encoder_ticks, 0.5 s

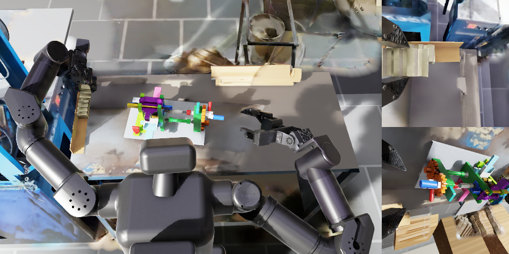R joints 70 -52 -78 -143 -22 -6 46, 343 -275 224, 63 58 -52, 68 -8 73, 59. L joints -114 45 -106 -61 146 74 57, 569 368 148, 26 17 -95, 0 -98 -18, 45. Camera -323 -65 1276, 52 -1 -85, -2 -100 0
2844,1452,1157,419,1794,1981,2574,59,749,2564,844,1354,3707,2884,2695,45

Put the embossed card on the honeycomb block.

2844,1452,1157,419,1794,1981,2574,60,799,2573,860,1389,3576,2883,2589,32
